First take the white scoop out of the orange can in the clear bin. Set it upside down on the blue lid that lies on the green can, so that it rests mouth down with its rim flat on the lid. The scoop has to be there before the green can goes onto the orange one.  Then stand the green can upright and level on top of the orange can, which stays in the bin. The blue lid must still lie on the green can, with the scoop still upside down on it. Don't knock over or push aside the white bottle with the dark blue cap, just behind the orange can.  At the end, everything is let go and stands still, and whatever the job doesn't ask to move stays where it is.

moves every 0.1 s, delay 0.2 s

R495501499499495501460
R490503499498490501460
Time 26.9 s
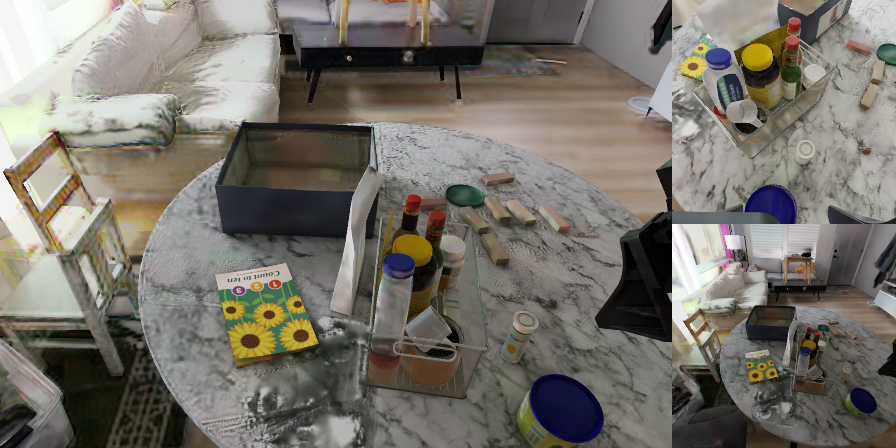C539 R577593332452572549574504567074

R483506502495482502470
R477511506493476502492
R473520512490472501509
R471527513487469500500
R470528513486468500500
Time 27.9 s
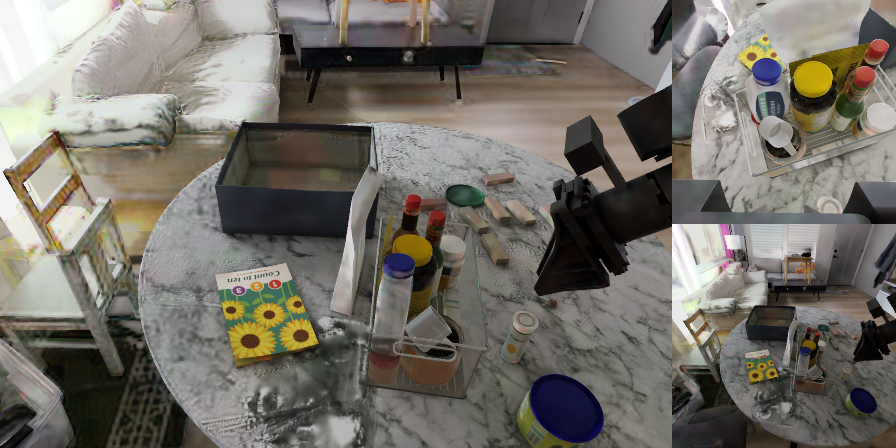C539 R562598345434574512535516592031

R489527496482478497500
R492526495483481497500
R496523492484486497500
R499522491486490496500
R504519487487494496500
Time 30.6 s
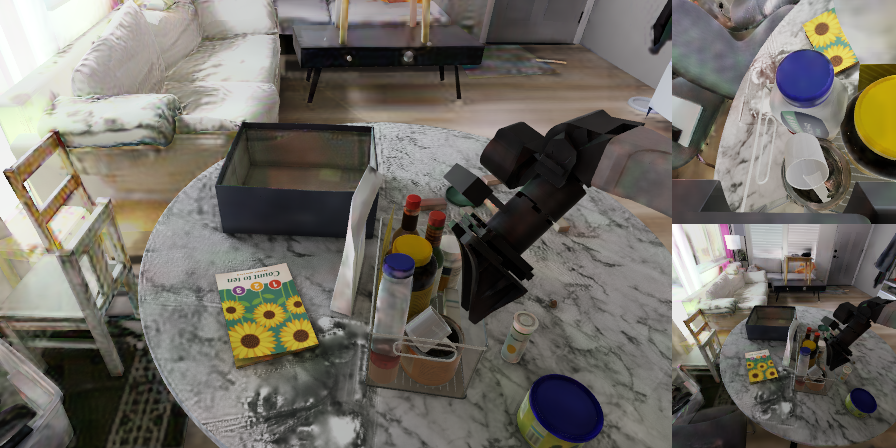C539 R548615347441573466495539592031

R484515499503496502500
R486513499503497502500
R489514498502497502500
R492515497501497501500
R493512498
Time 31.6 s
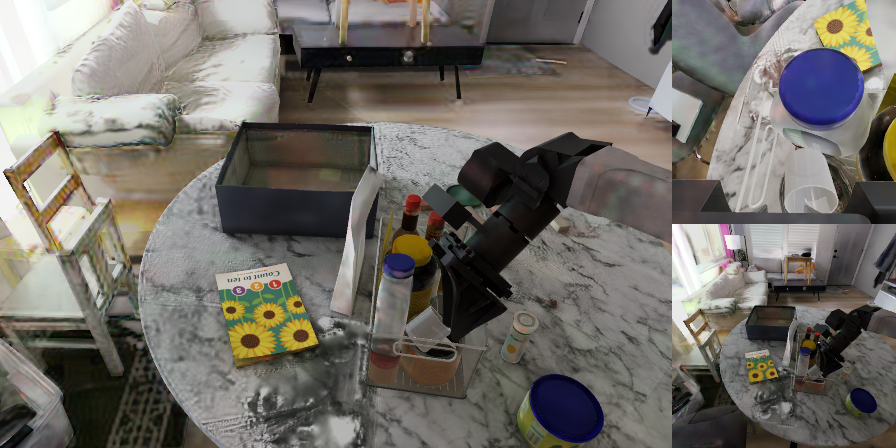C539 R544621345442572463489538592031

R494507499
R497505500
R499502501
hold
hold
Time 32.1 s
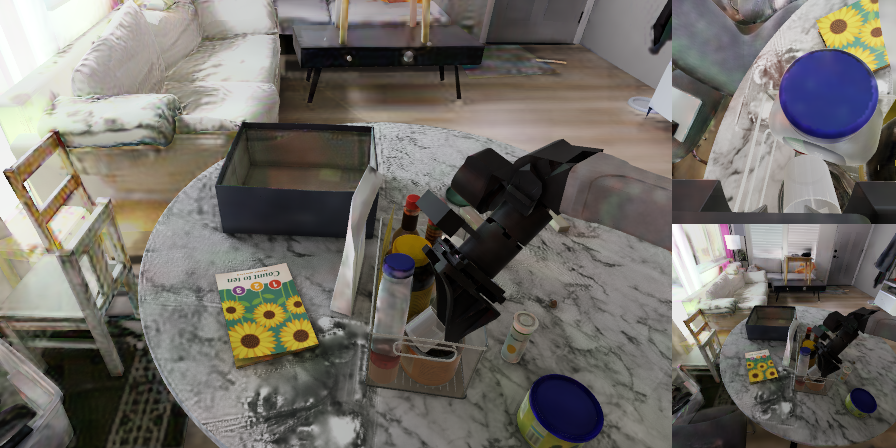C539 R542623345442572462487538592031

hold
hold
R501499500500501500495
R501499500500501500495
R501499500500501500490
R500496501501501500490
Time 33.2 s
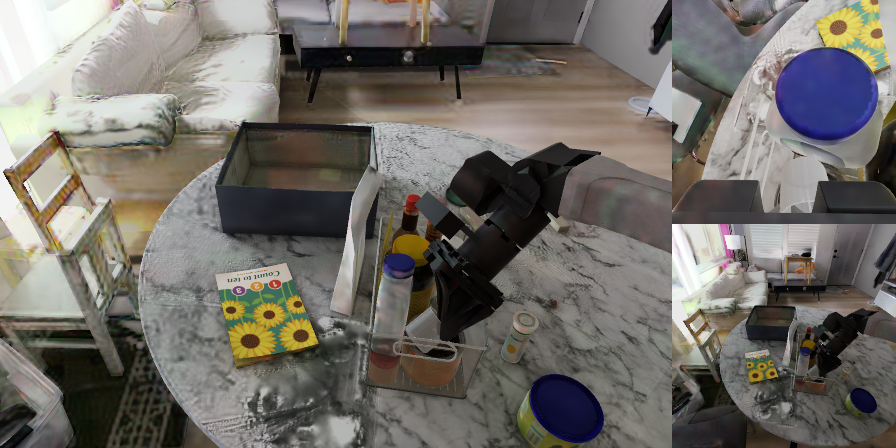C539 R542623345441571462487538592007

R503498500501501498495
R503498500500501498495
R503498500500501498495
R503494499500501499505
R503491498499500500500
R501486499499500503500
R499482499498500506500
R498479498497499509500
R498475499496499513500
R499473499495499516500
R500472498495499518500
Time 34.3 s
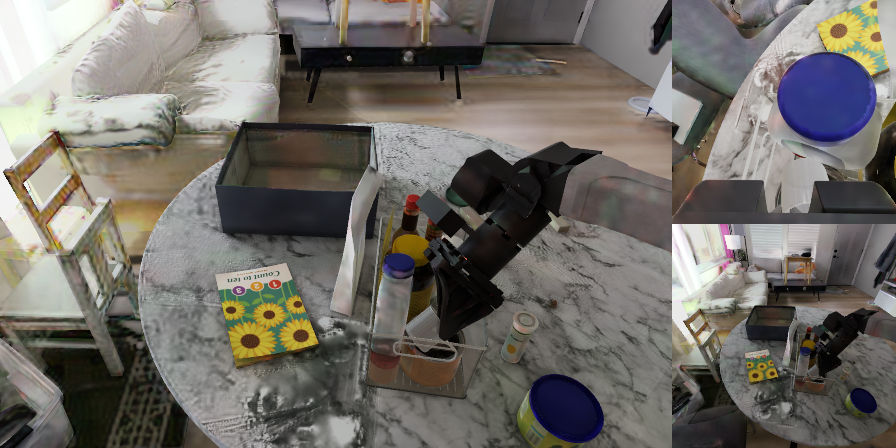C539 R542623345440570462486538591005

R498472498496498519500
R496473499497498520500
R494471501498497521500
R495470501498497522500
R495467504498498523500
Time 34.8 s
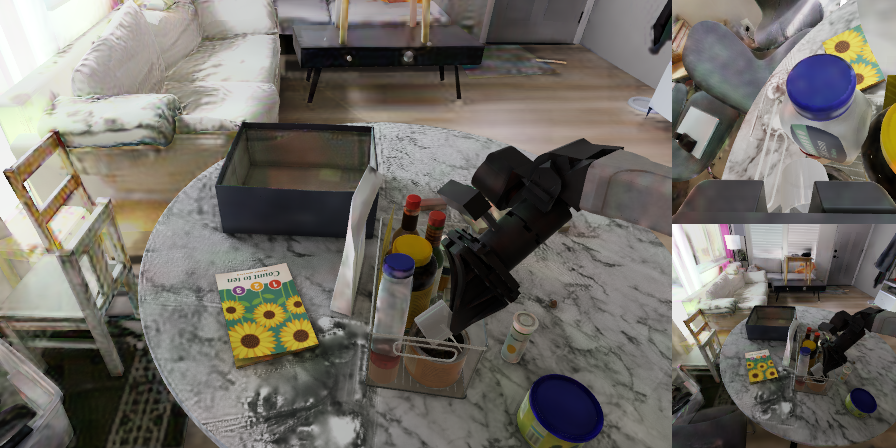C539 R544619344432560458484545588005

R496465505498498523500
R496460508500501522500
R496456510502503521500
R498448509502507519500
R499441510502510516500
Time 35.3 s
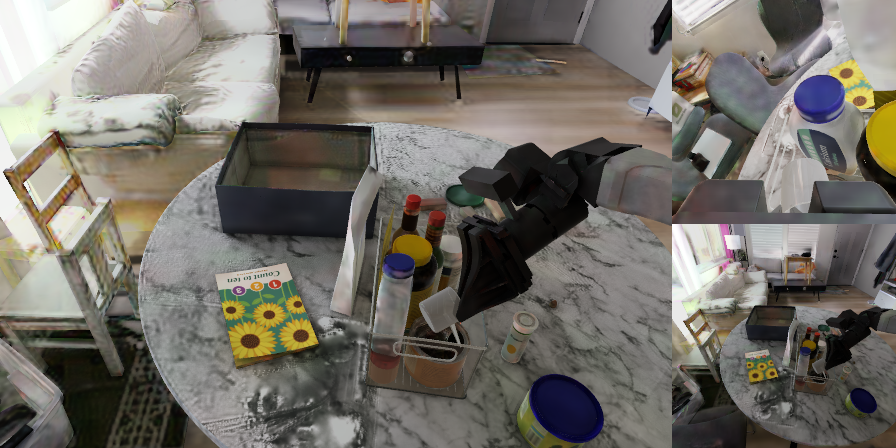C539 R545613345423546456479547586005

R500436508501513515500
R501434506499514515500
R504446501494514514500
R507458499490513513500
R510472497485512511500
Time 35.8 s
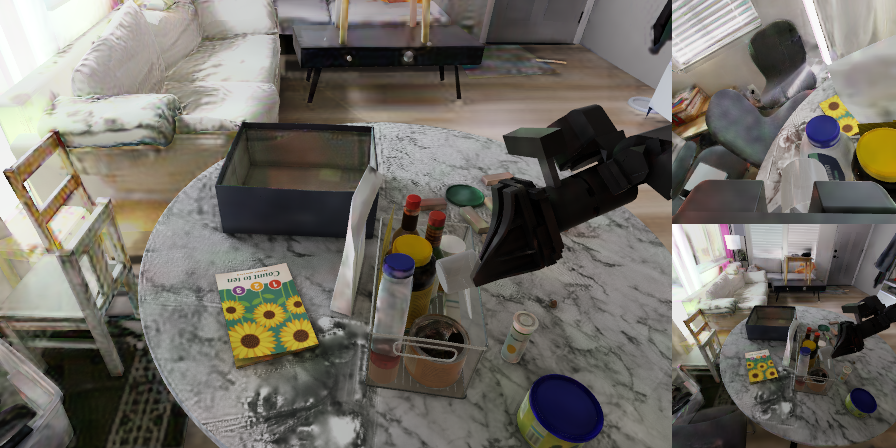C539 R546595345411535472491546588005

R511480495483511510500
R512483493481511510500
R513482491481511511500
R514481490481511511500
R515481490482511511500
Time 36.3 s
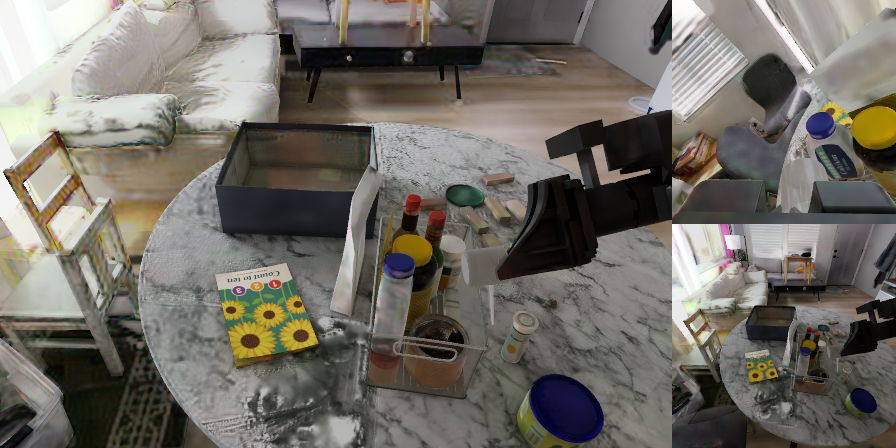C539 R551592341404525484506567574005

R516482490481512511500
R517485490479513510500
R518488491477515510500
R519491491476516509500
R520495491476516509500
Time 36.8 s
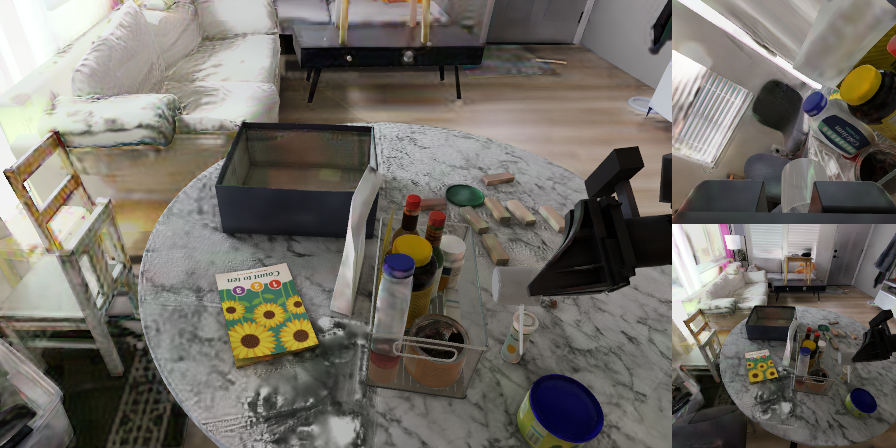C539 R557591336401516496512585551005

R521497491475517509500
R521500491476517509500
R521503491476517508500
R521509492478516508500
R521516492480516509500
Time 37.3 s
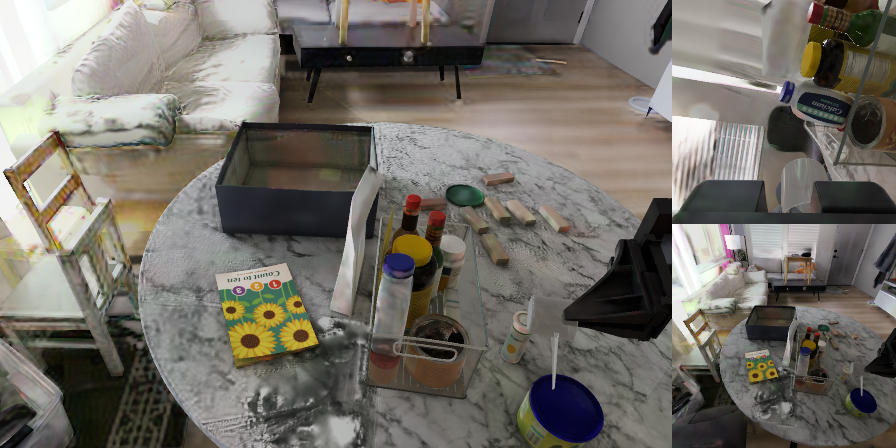C539 R566593330402512517514599511005

R519524492481514507500
R517528491482512506500
R512518494488509504500
R508511496493506503500
R504501500499503503500
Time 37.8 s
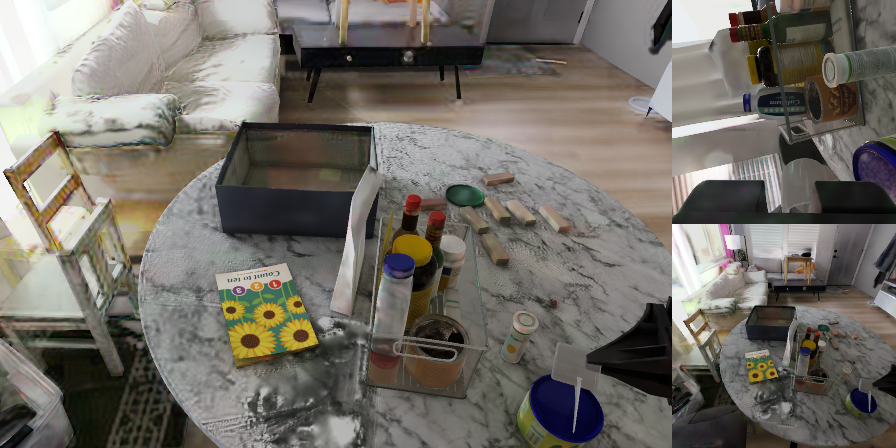C539 R573605326406515532508597478005

R502495502502501502500
R501493503503500502500
R501494502503499502500
R501494502503499502500
R501494502503499502500
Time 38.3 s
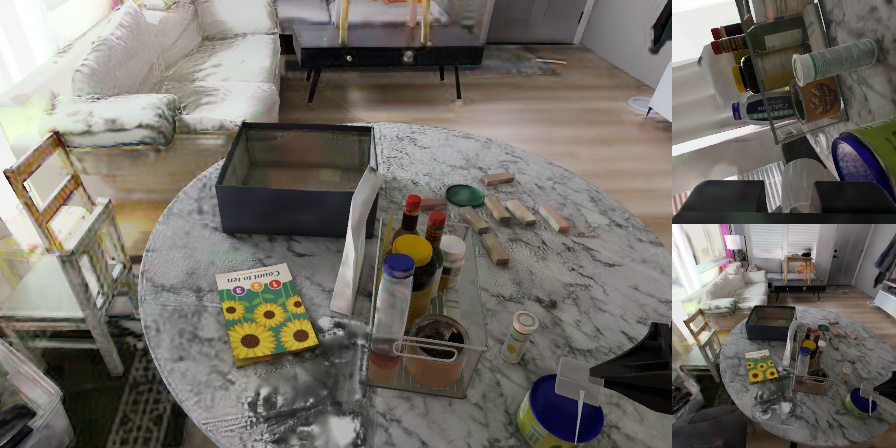C539 R574607326407516534507596474005

R500495501502498501500
R499497499
R499498499
R499498499
R499498499
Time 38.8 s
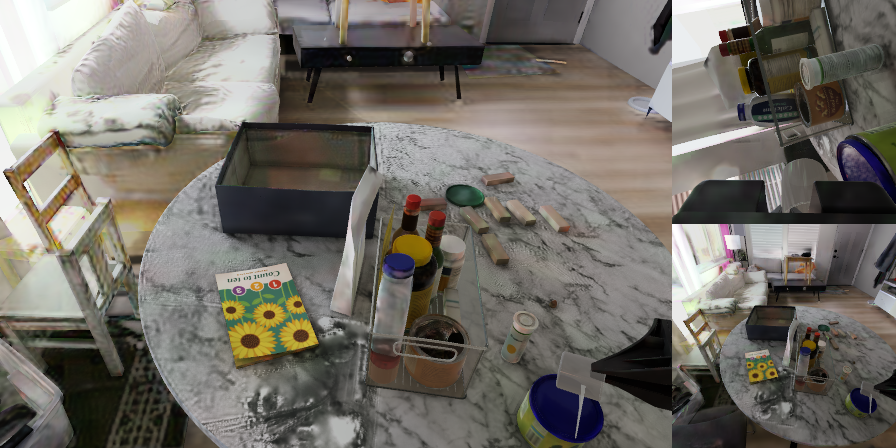C539 R574606327408514535506597476005

hold
hold
R499499502
hold
hold
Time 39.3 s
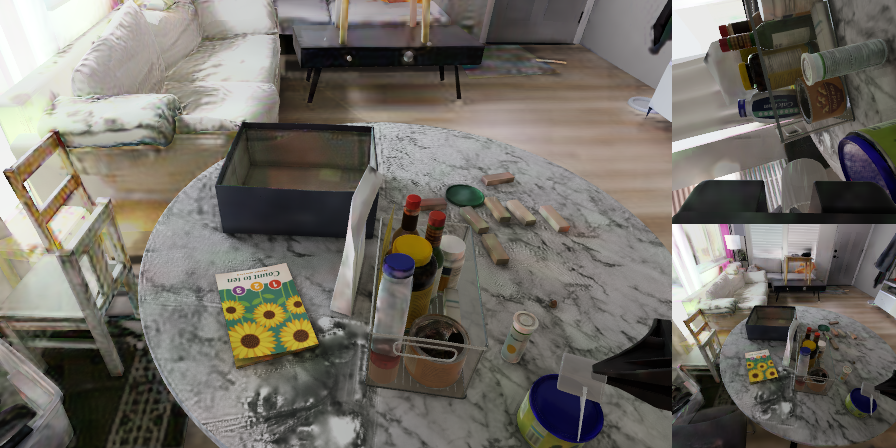C539 R574605326407513534505597476005

hold
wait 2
R500504500501500500500
R500506500
R500512500
R501515498
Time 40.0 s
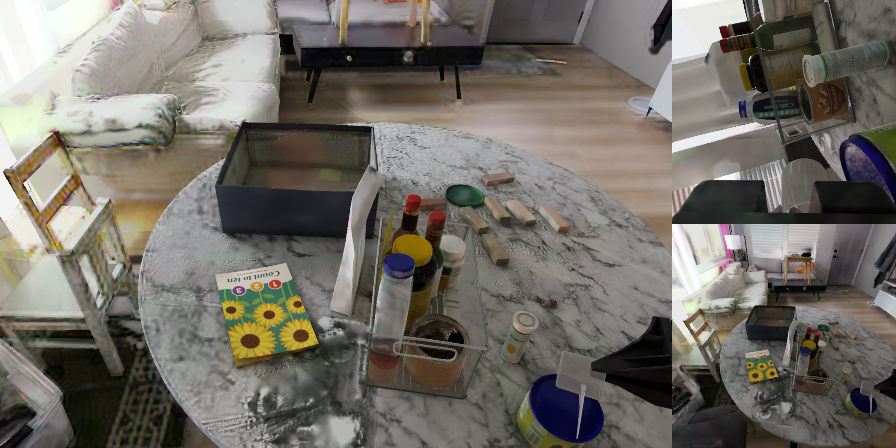C539 R574606327407514533506597475005

R501516497
R501516494502500500500
R501510494
R501505494
R501503494
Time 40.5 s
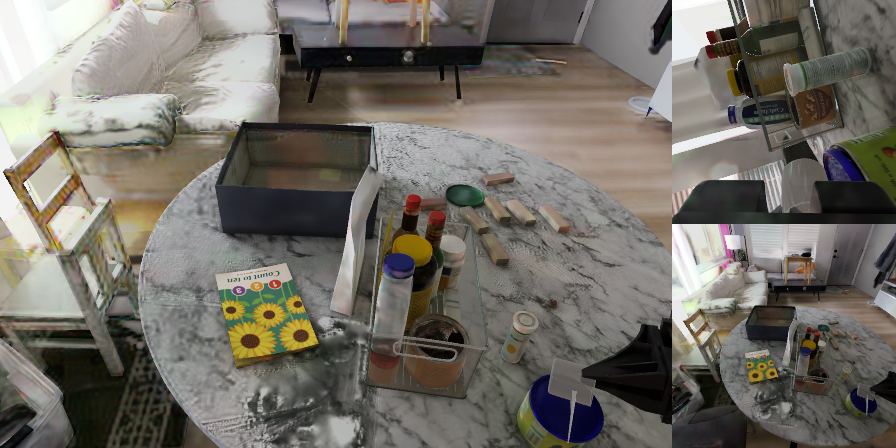C539 R574611328407514533506597475005

R502504493
R502504493
R502505493
R501504494
R501501497
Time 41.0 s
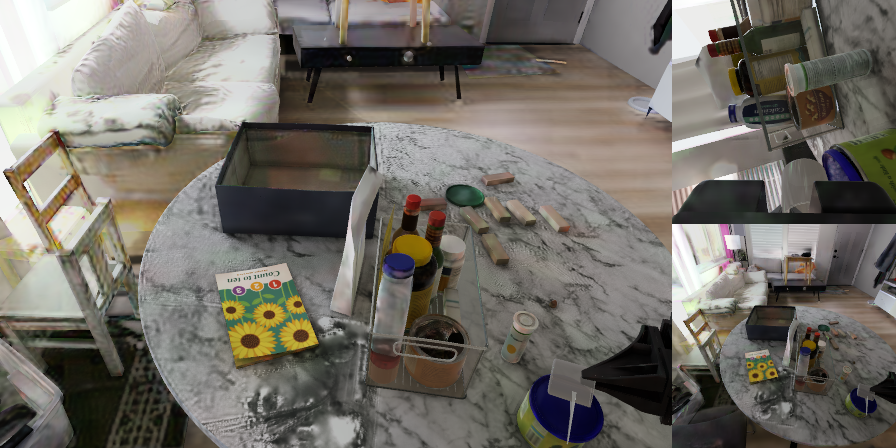C539 R574611327407514533506597476005

hold
hold
hold
hold
R500500500500500500540
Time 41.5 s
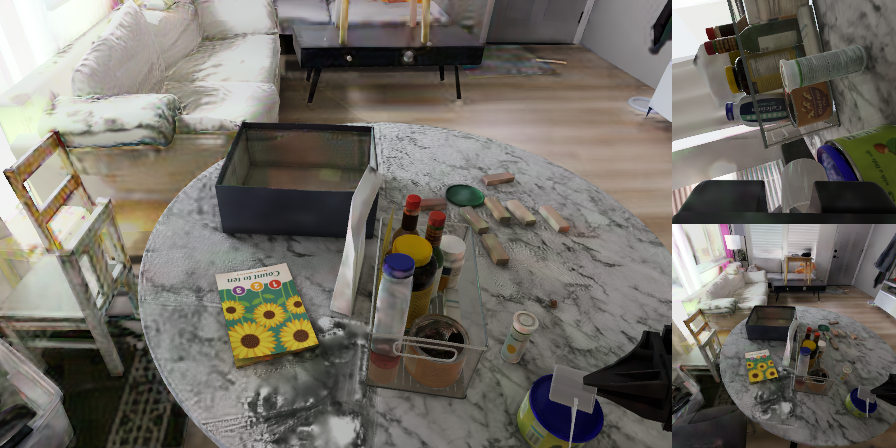C539 R574612326407514533506597477005

R500500500500500500540
R500500500500500500531
R500500500500500500510
hold
hold
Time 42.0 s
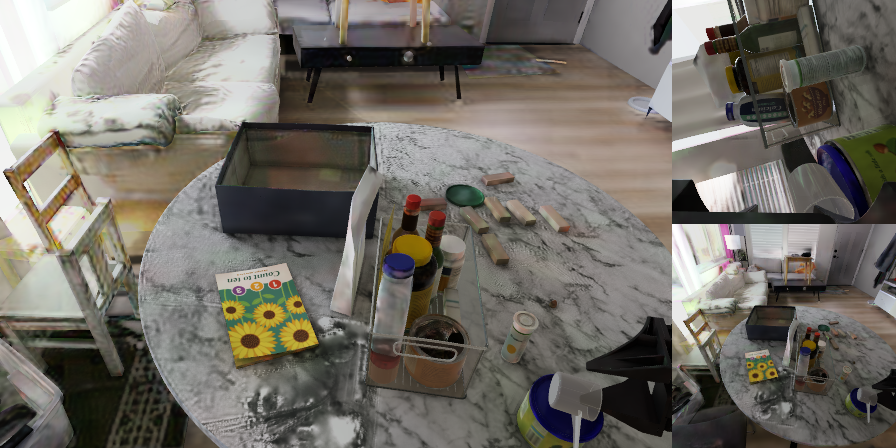C539 R574612326407514533506597477048

hold
R505500493499498500500
R510501486498496500500
R518503482498496498500
R522506479497496496500
R517507482499493493500
R511507484499490490500
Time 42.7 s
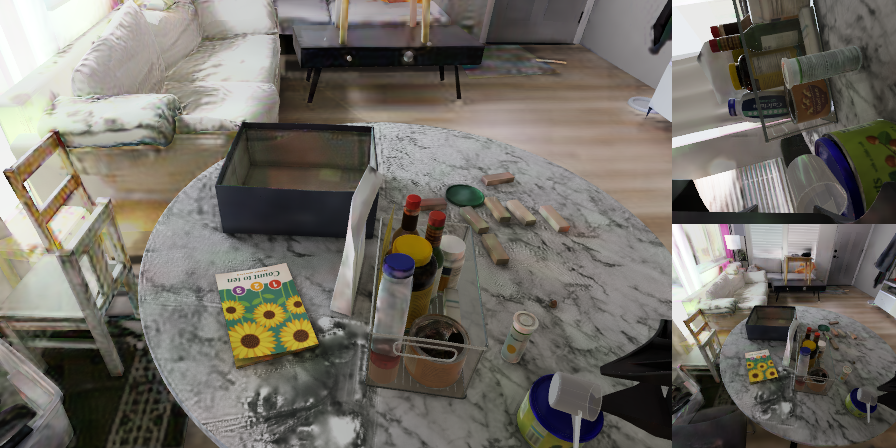C539 R578611324407513533506598479048

R504506487500487488500
R503500493503486487500
R502500494504485485500
R502501492504484483500
R502503490504481480500
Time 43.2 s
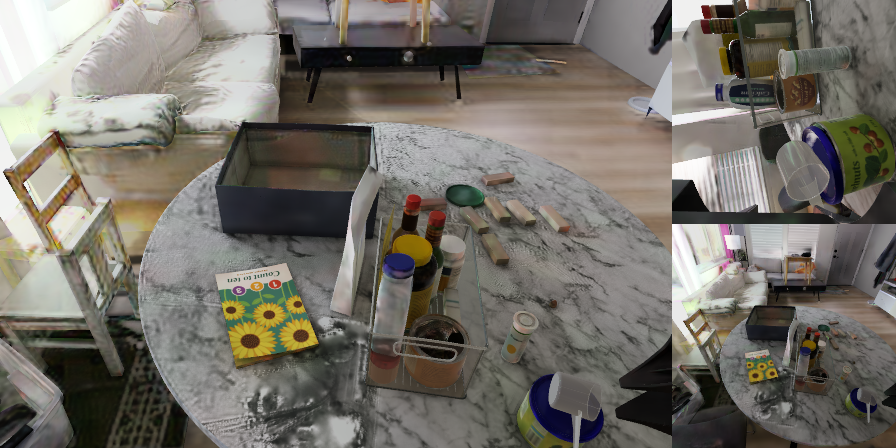C539 R582612321406523524521597487048

R503507490503480477500
R503510490503477472500
R505511490504476468500
R506509491506474466500
R507508492508473465500
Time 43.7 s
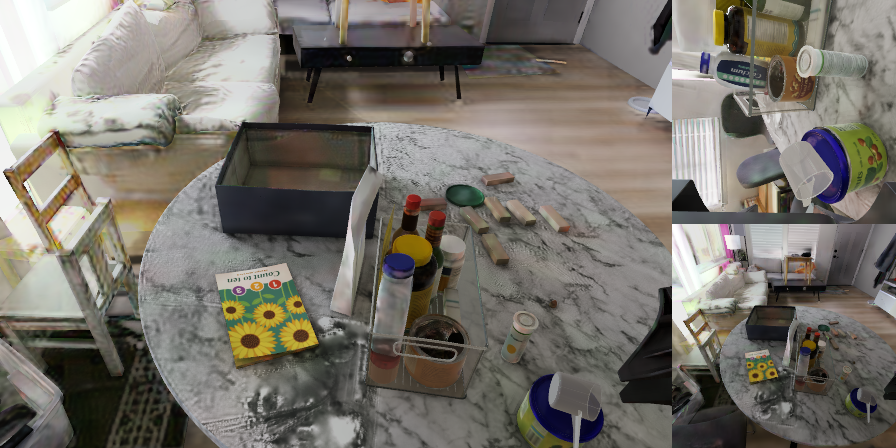C539 R582610322409542507542590508048

R508509493508473464500
R509508494509473463500
R509508496509473463500
R509506499510473463500
R509506501511473462500
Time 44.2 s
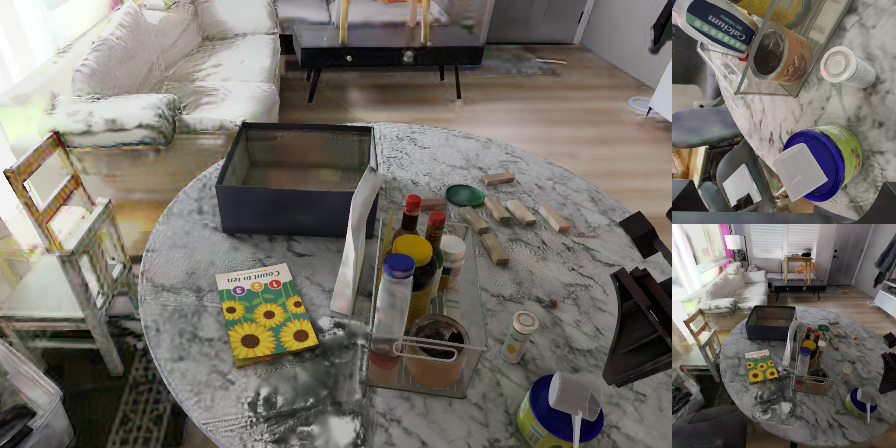C539 R580611323434574488563563544048

R509505503512473462500
R508503504512473462500
R508502506513474463500
R505501506512476467500
R503500505511478470500
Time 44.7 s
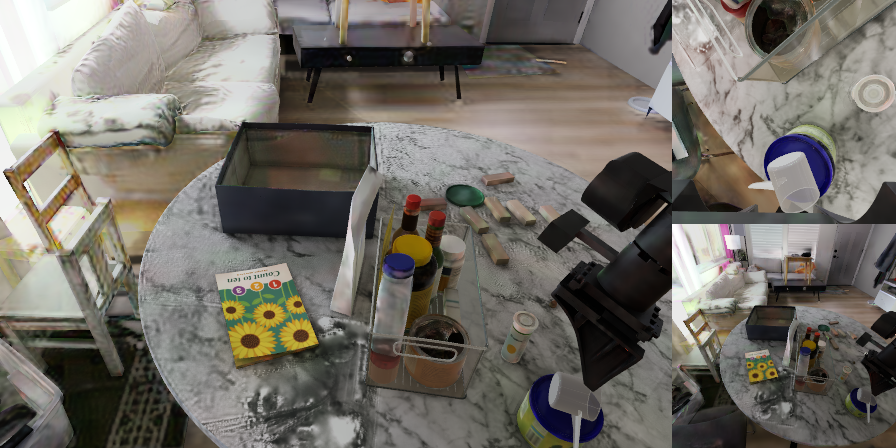C539 R578613324467593486560532573048

R503499504507484477500
R503498503505489483500
R506498502503494488500
R507497501502496491500
R507497501501498492500
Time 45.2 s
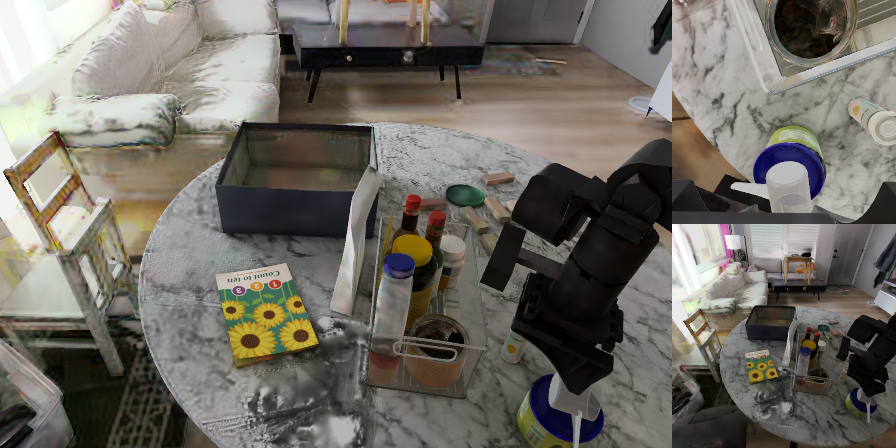C539 R575614325493599492545511589048

R505497501501498494500
R504498501501499494500
R503498500500499495500
R502499500500499496500
R502499499500499497500
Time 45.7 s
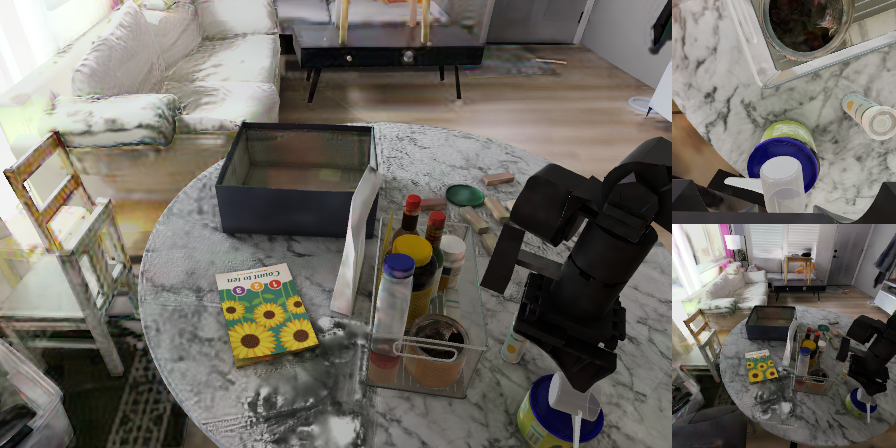C539 R577614326497600493544507589048

R502499499
hold
hold
hold
hold
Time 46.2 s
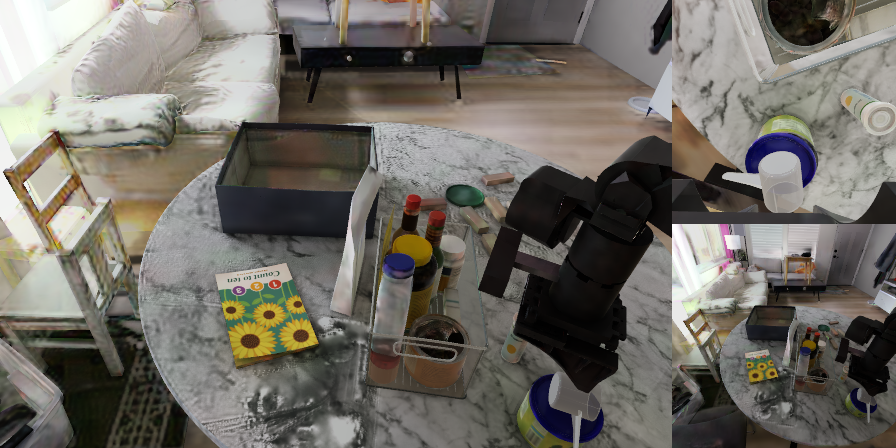C539 R578613326500600493544506590048

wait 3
R499502501500499499512
R499504501500497498512
R498510500498494495507
R497514499497492493500
R496518498496492491500
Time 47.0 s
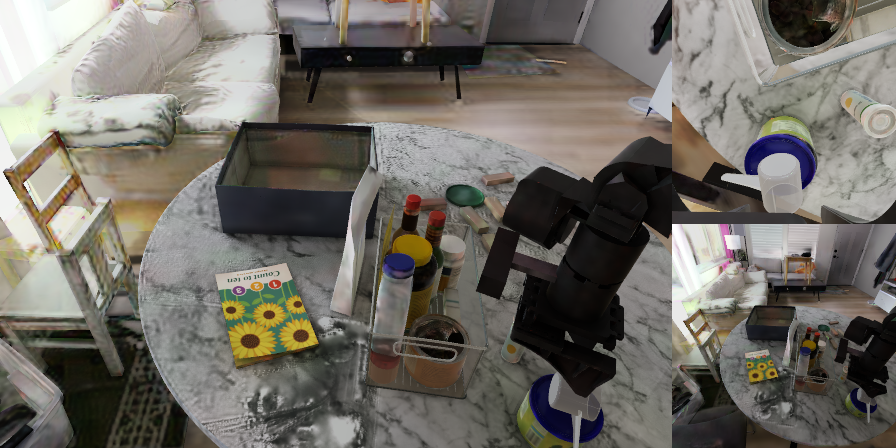C539 R577614326502600493542506590061

R497520497496494491500
R500519498497496492500
R502517499498498493500
R503512500499499495500
R503510499499500496500
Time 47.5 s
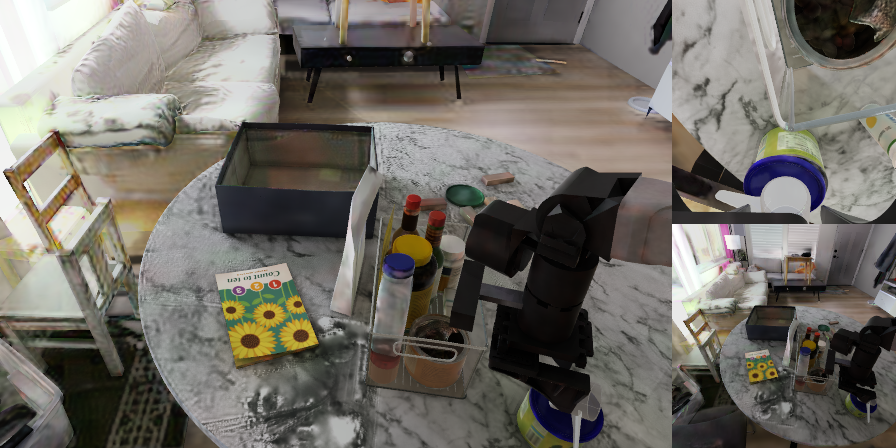C539 R575621326512599489535506593061

R502506499499500497500
R502504499
R502503499
R502501499
R502501499
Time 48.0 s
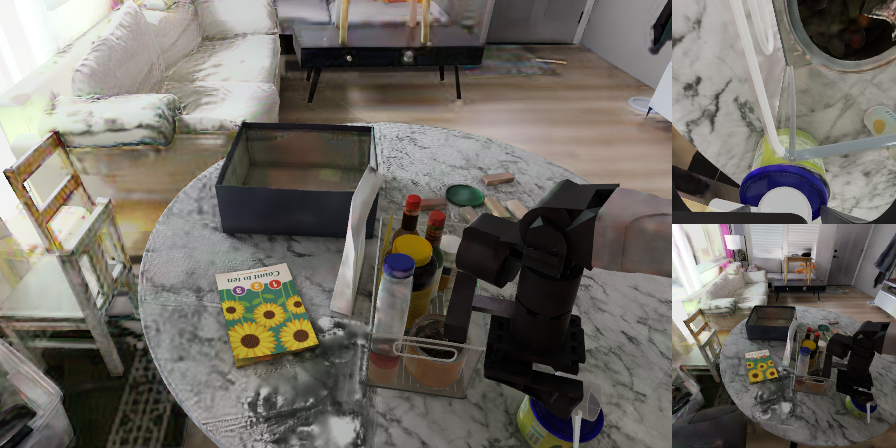C539 R575624326516598488535506594061

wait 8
R501501498500500500493
R501501498500500500493
R500500499500500500485
R499499501500500500485
R499498501501500501485
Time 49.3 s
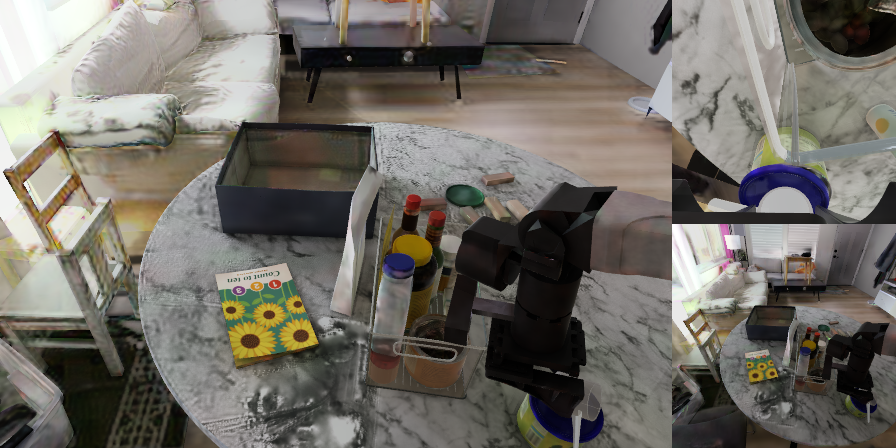C539 R576625325517598487535506594049

R499498501501500501487
R499499501501500501493
R499499501501500501489
R499499501501500501493
R499499501500500501493
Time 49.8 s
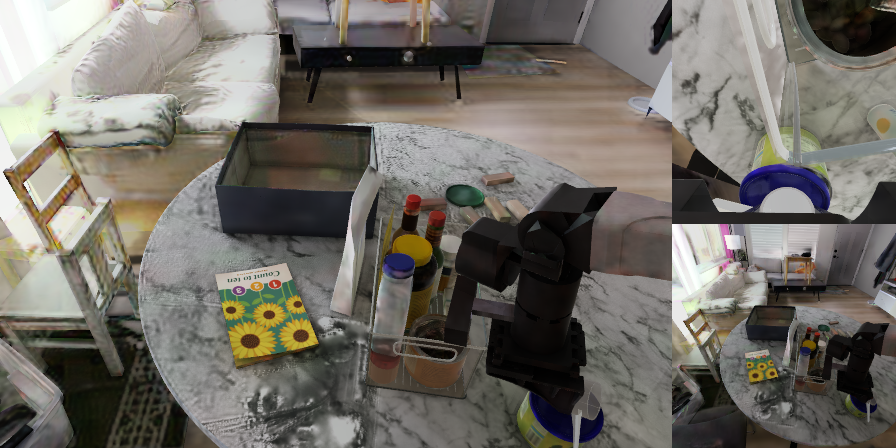C539 R576625325517598487535506594041

R498495501501500503493
R496491501501500506490
R489483507507501516490
R482474512513502525490
R481468513518504533490
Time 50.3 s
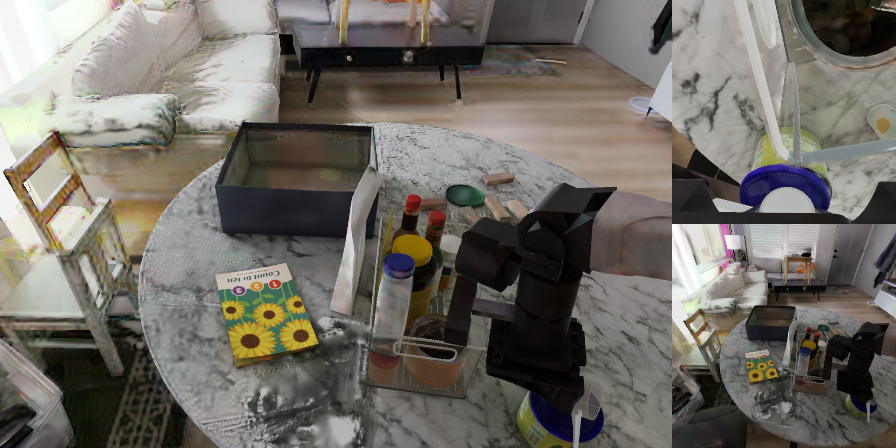C539 R576625325516598488534506594041

R482468514520506537490
R485474513520508538490
R484479513520509537490
R482481513520509538490
R480479514521509539490
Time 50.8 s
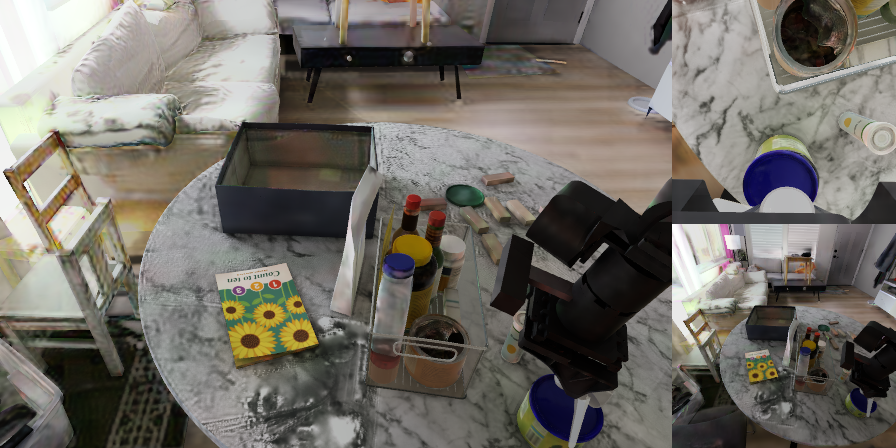C539 R576618326484598508538498592041

R481477515522509539490
R482474515522509540490
R483471515523509540490
R485470514523509540490
R486468513523508539490
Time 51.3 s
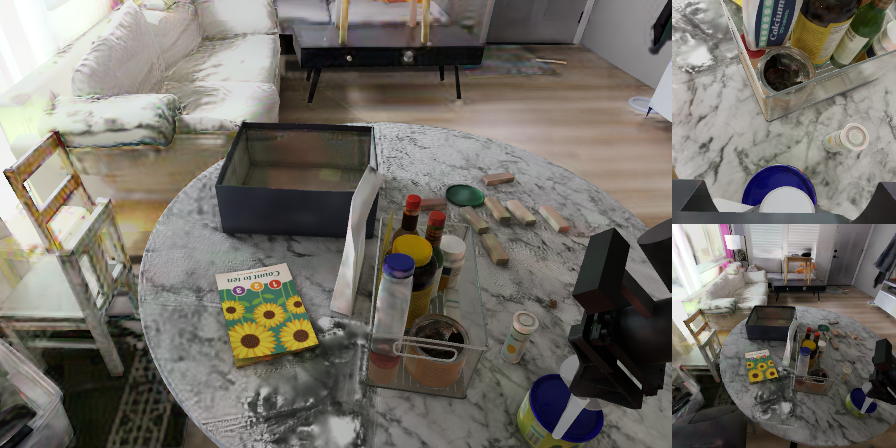C539 R575618326449578536552494585041

R488467512523508538490
R489468511522507536490
R491469509522506535490
R493475508520504530490
R495480507519502526490
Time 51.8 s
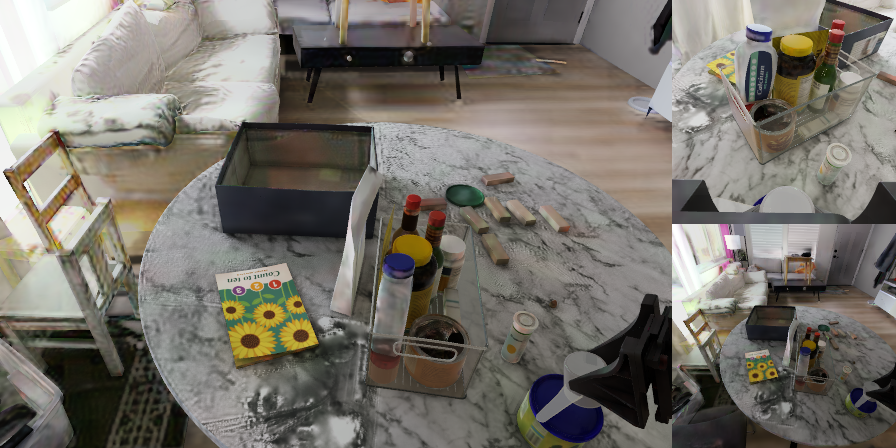C539 R573618327431547555561497579041

R497493506514501518490
R499507504509501512490
R499512503504501507490
R500511502501501504490
R499498503502500505490
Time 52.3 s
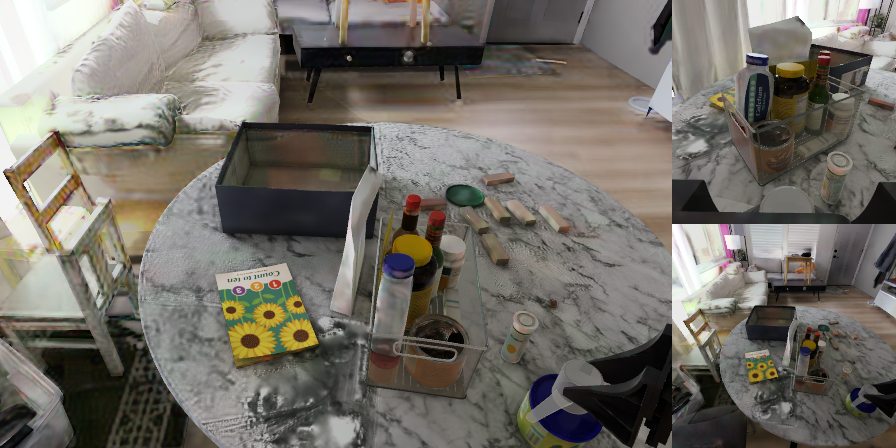C539 R572623327426526562564498577041

R499496502501500504490
R500497502501500503490
R500498502
hold
hold
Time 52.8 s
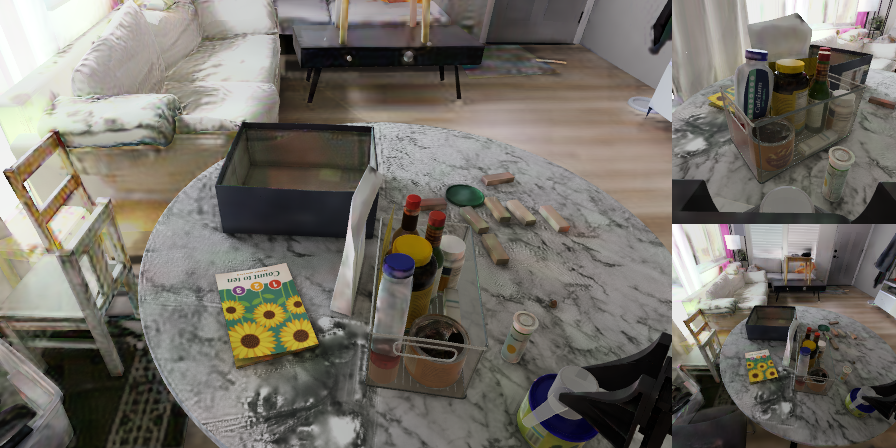C539 R571624328425524562564499577041

hold
hold
hold
hold
hold
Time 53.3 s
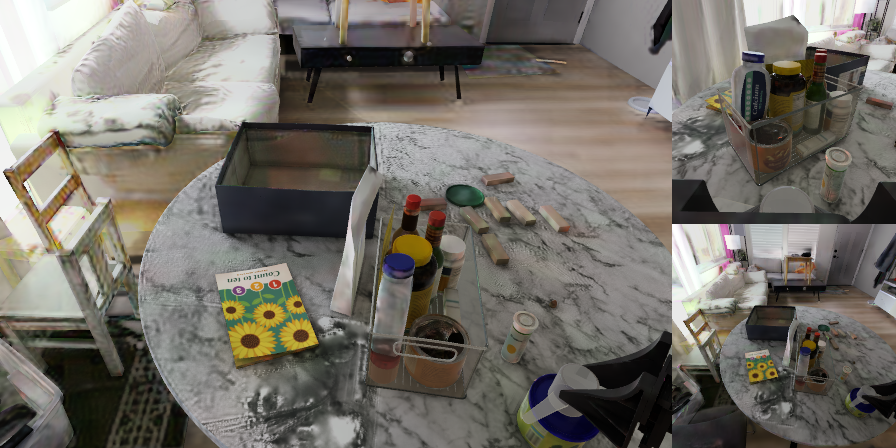C539 R572624328426523563565499576041

hold
hold
hold
hold
R501501499500500500534
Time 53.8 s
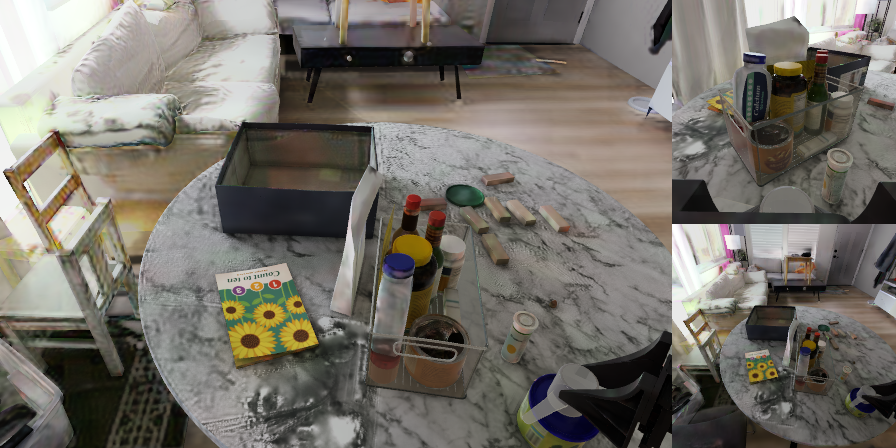C539 R571624328425522562564500577041

R501501500500500500534
R500500500500500500525
hold
hold
hold
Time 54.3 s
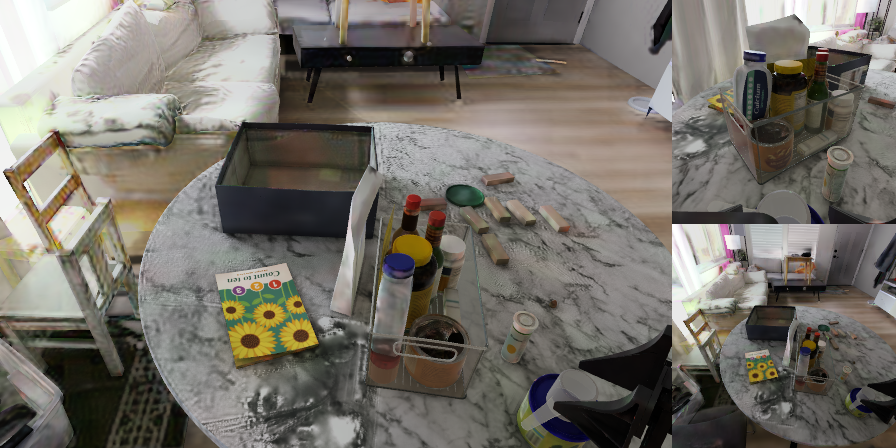C539 R572625328425523562564500577074

hold
R503502496497500498500
R507506492495500495500
R512505487493500493500
R515504485492500492500
R518506483490500490500
R519508483489500488500
R519510484486500485500
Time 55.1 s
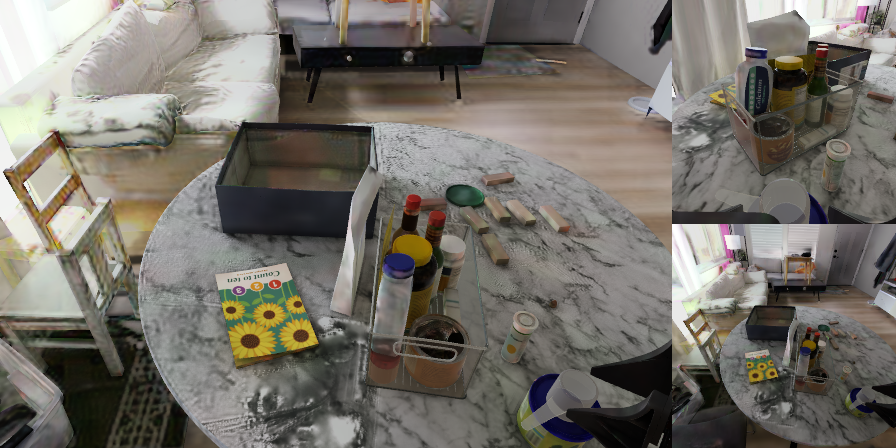C539 R575624325426527562564501577074

R519512484485500482500
R519518485482500478500
R519523484480499476500
R518528486478500474500
R518532487476500472500
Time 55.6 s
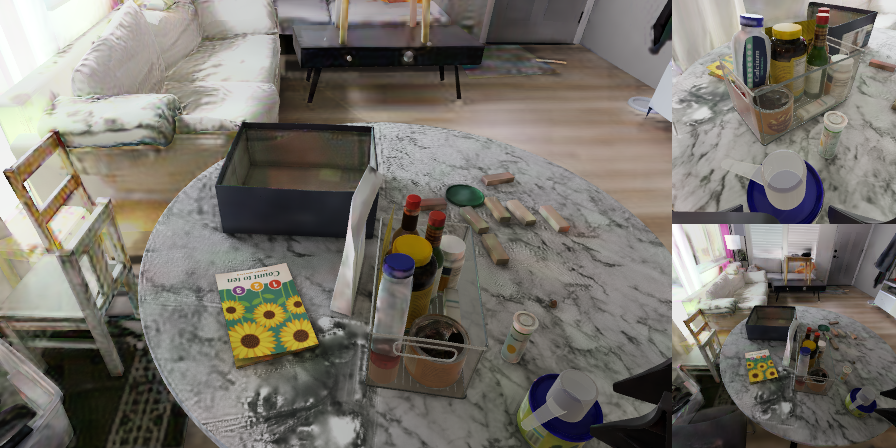C539 R580625320431546556565503576074

R513529492479500474500
R508524497483499477500
R503515501490499484500
R500508504495499489500
R501501504499499493500
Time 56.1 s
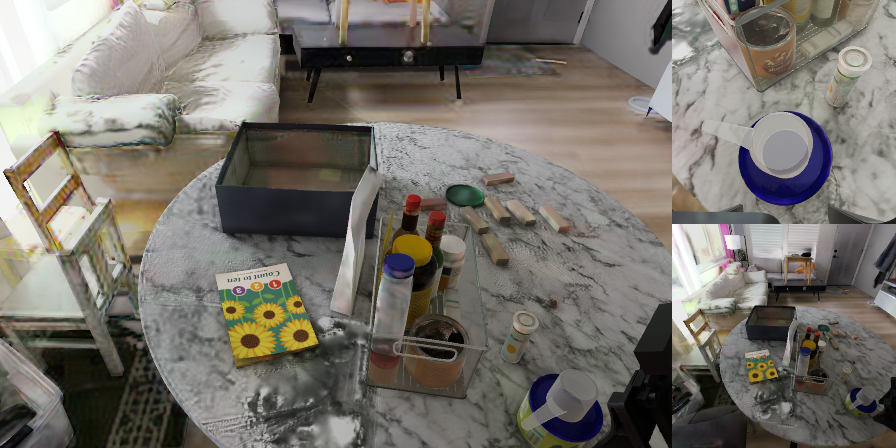C539 R583636316449578537566507575074

R501496504501499495500
R502494504502499496500
R502494504503499496500
R502494503503499496500
R502494503503499496500
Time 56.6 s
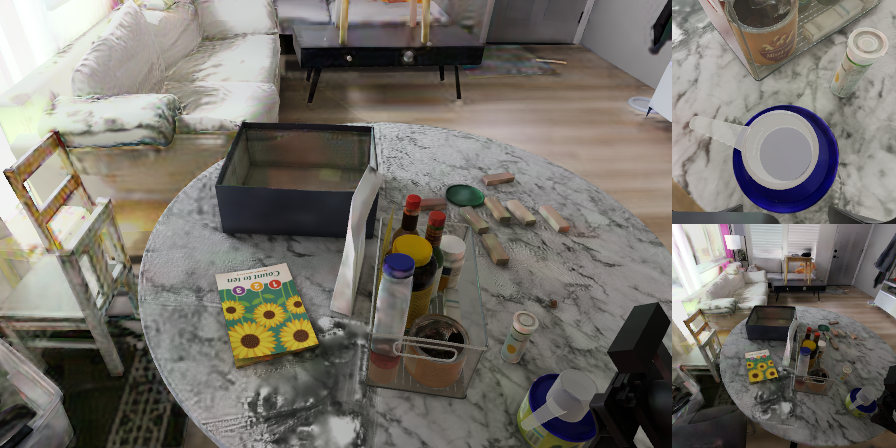C539 R583637316451580535566508575074

R502495503502499497500
R502497502
R502499501
hold
hold
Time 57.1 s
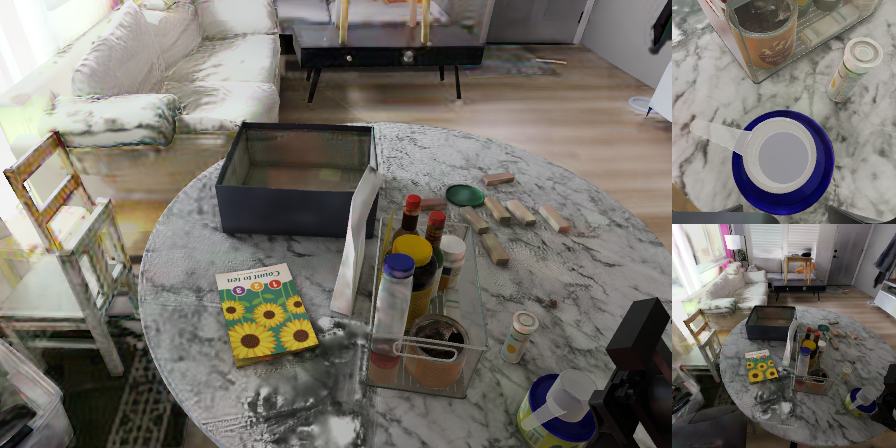C539 R583636318453581536565504576074

hold
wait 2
R496500503
R494500506
R490501510
R488501512
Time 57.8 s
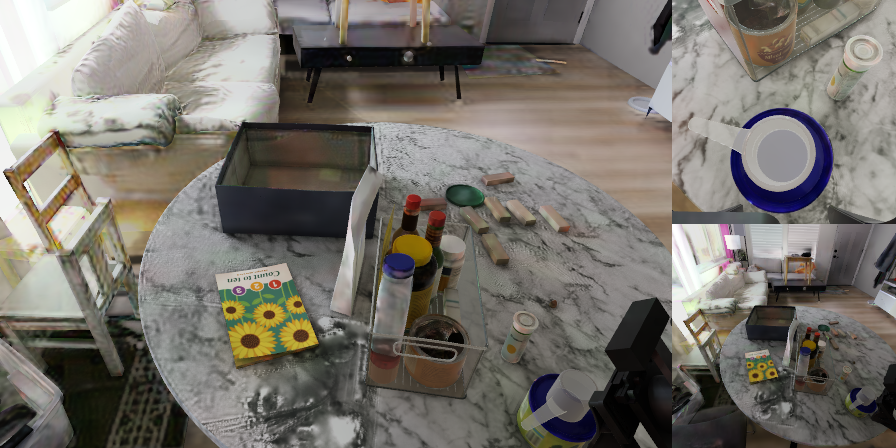C539 R584636318454581536565504576074

R487499512
R487497511502500503500
R489496510503500503500
R491496508503500503500
R492497506503500503500
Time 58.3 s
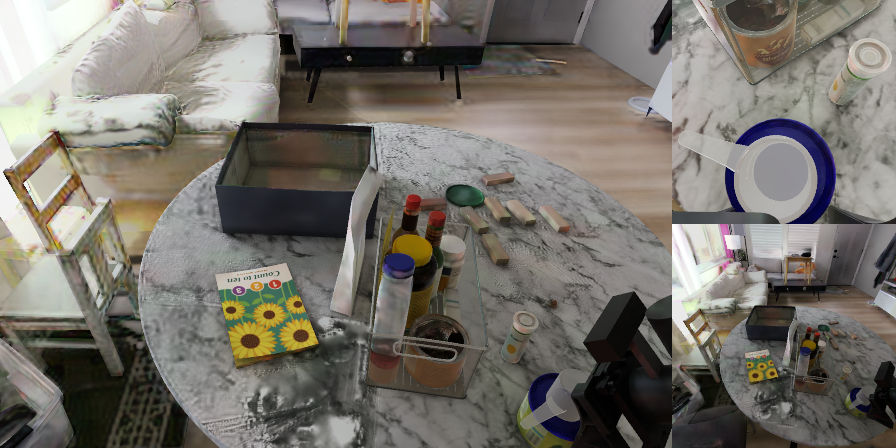C539 R581637320456583534565504576074

R493497505503500503500
R493497505503500503500
R493497505503500503500
R494498504502500503500
R497499502
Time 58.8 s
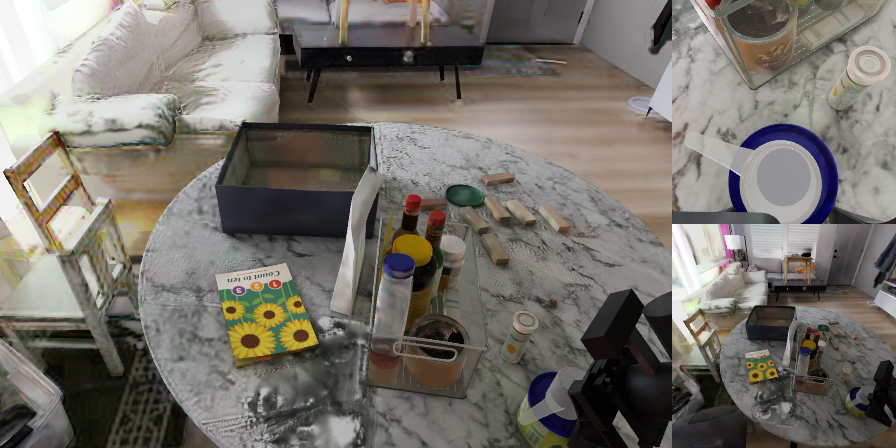C539 R580637321454582535565504576074

hold
hold
hold
hold
hold
